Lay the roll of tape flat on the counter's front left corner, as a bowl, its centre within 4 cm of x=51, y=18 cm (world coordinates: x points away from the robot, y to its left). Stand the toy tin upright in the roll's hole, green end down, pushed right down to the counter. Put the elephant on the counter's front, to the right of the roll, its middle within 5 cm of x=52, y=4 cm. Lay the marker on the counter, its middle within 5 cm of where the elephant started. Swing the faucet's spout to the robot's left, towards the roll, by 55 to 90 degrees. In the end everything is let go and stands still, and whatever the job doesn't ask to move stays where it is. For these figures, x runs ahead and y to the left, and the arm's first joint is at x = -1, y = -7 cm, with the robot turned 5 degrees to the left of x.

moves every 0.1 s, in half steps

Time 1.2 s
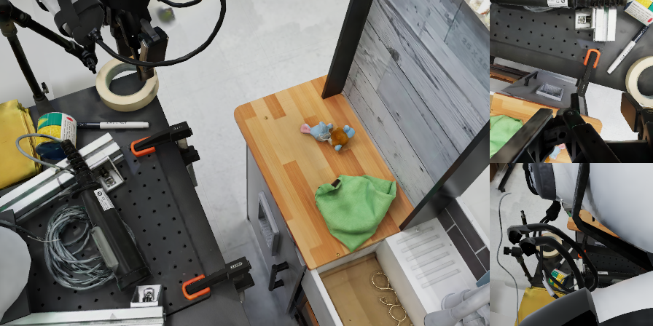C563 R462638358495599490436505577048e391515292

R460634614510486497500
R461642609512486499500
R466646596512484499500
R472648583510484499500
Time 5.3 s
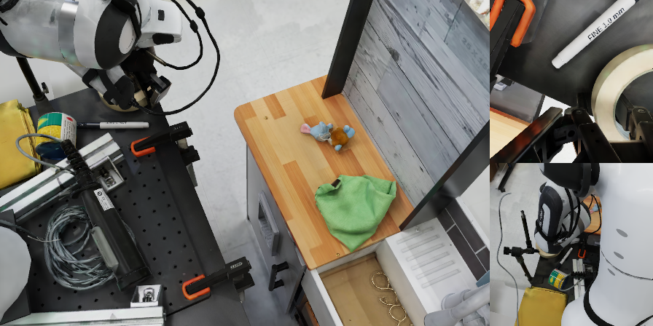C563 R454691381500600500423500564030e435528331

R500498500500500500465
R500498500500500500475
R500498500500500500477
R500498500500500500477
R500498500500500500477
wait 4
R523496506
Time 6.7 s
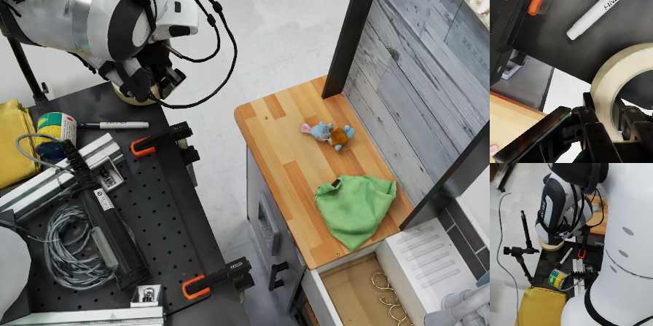C563 R462688384501600501424500565023e437528328

R581444499496506501490
R612464490496510501490
R637484485497514503490
R658508483497518505490
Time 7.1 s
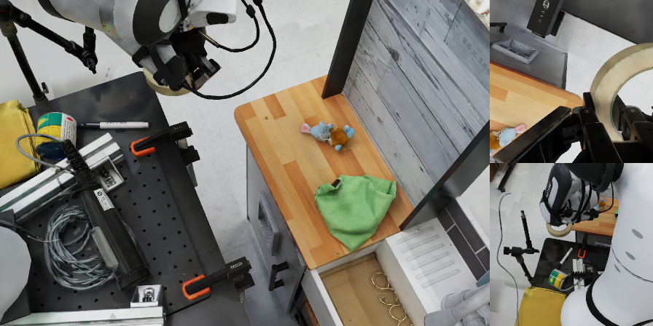C563 R480681383503600501428501569023e440527324

R668528484498520507490
R663564494498522507490
R655594502498524509490
R625634513498524509490
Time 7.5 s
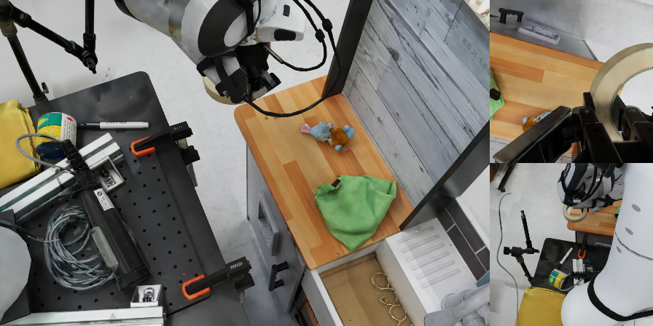C563 R505687380503600501438502578023e451535325

R602662522498524509490
R574674526500524508490
R561674530500522506490
R542656529501516502490
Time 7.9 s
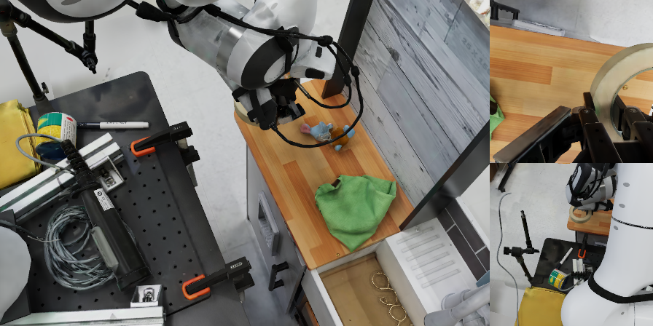C563 R516709381500600499446500584023e465553331

R531638526502510499490
R521610521502506499490
R515588516
R514564511
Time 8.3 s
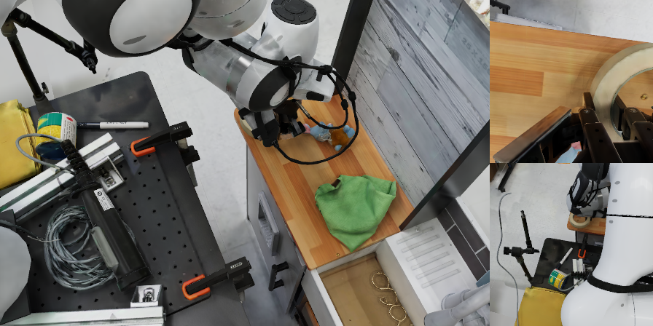C563 R518725383499600500448500585023e470567336

R511548509
R509530508
R506520507
R504512505500502500525
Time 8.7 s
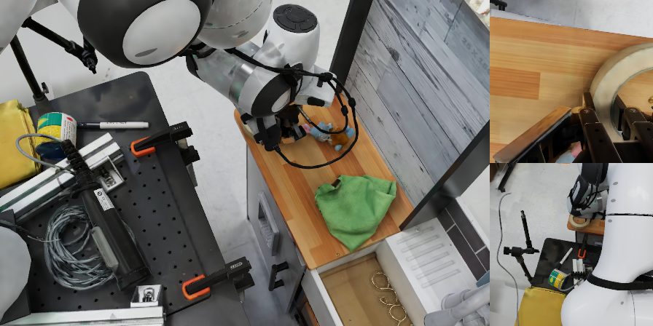C563 R519729384499600500448500585023e471571337

R503508503500502500525
R501508502500504500525
R500508500500504500517
R498510499500502500507
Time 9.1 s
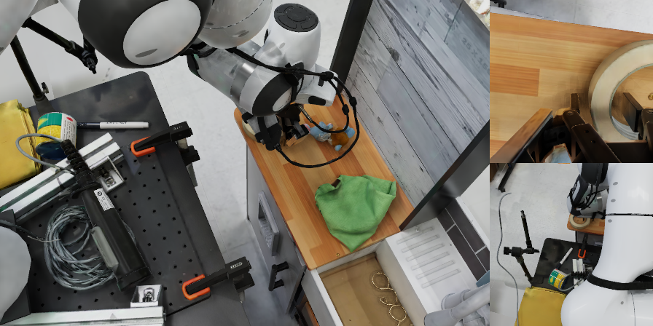C563 R519728384500600500448500586048e471571337

R498510499
R498510499
R498510499
R498510499
R498510499
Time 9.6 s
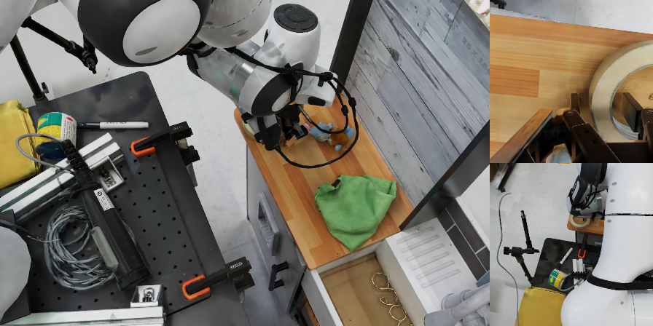C563 R519729384500600500449500586048e471572337

R498508501
R500506500
hold
hold
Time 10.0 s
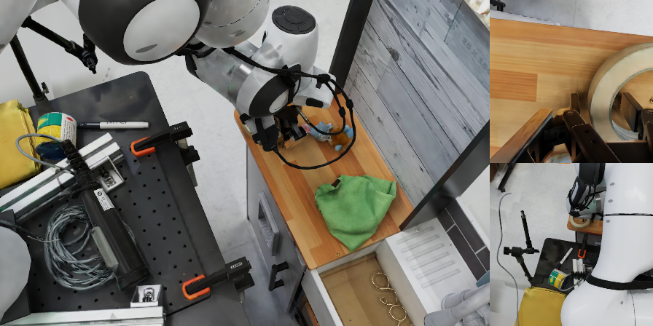C563 R519730384500600500450500586048e471572338

hold
hold
hold
hold
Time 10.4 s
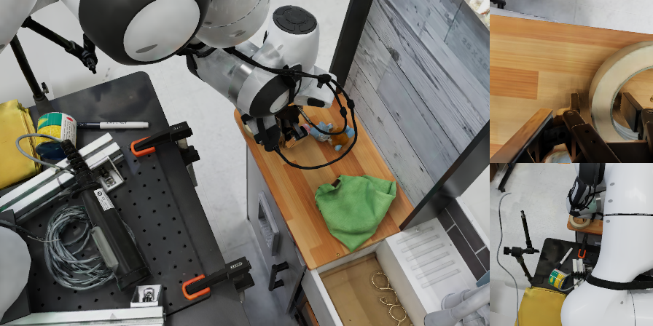C563 R519730384500600500449500586048e471572338

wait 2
R498472499
R498444499
R488396495501496502533
R473354487499492504533
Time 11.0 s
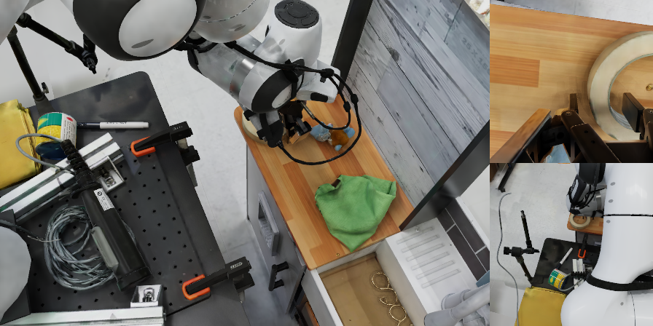C563 R521725386502600501448500585055e469568337

R443322471498480509531
R418306455498472513521
R400302442498466513511
R389304433498462513500
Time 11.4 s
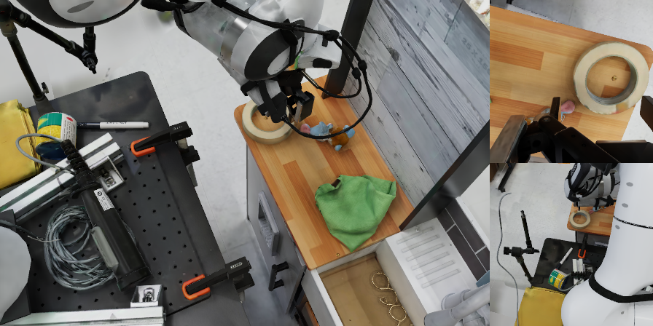C563 R515701385498600503437496578081e463549328

R372316425498458513500
R360328422496456514500
R342354415495456512500
R328378411495454510500
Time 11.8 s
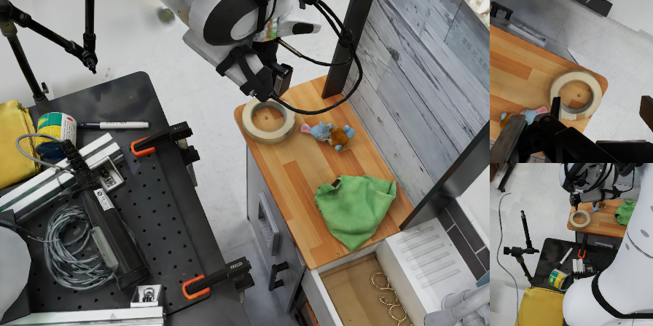C563 R498678380491599504422490562080e449530317

R314412407496454509500
R307436402496456507500
R306458399493458506500
R309470398493460504500
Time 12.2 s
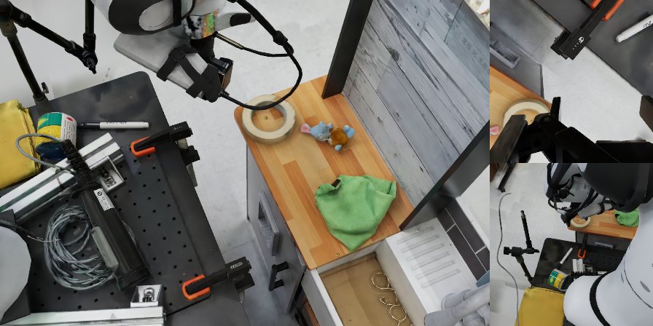C563 R471670372483599504411483543080e429519312

R313478403494458502500
R317480410494456502500
R324486425496452501500
R329490437497450503500
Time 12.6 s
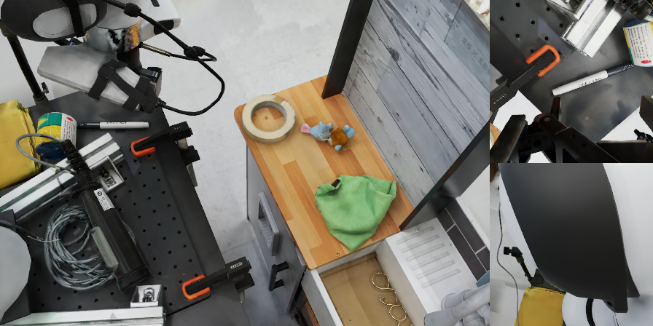C563 R443670364478598500405478522080e409515310

R355504447499452502500
R378518453499456502500
R414530456499464502500
R441538461499472502500
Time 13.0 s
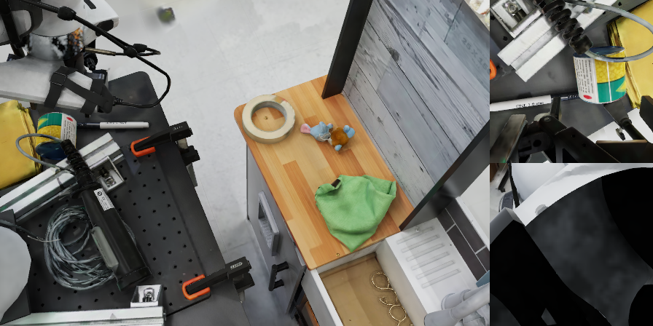C563 R424672360476597496403476500080e400515307

R471530471498482501500
R487522479498490499500
R495514485
R499508488
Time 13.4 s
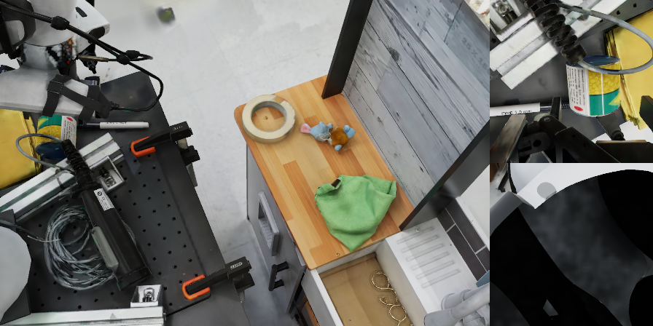C563 R421674359475597494403475495080e401515309

R500506487
R501504489
R501504489
R501504489
R501504489
R501504489
R500504487
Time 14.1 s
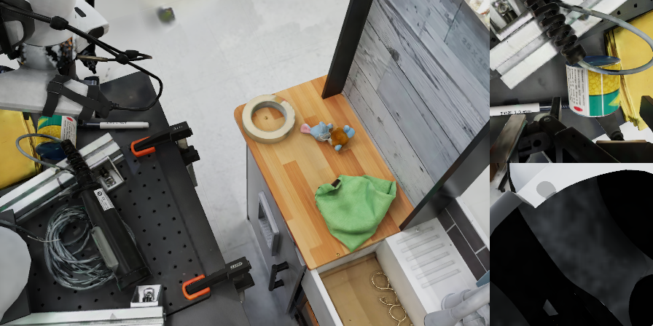C563 R421675358475597494403475494080e402515309

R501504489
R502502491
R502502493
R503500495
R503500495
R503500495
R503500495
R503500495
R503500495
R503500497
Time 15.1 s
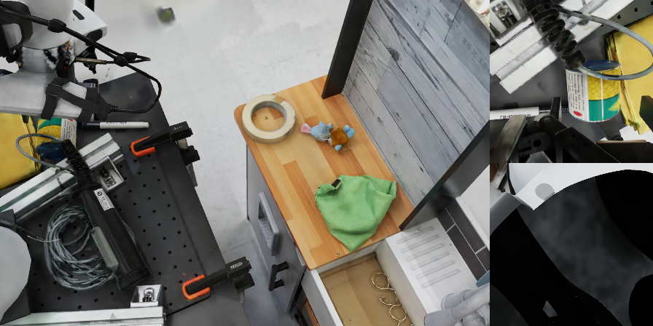C563 R421675357476597494403476494080e402515309

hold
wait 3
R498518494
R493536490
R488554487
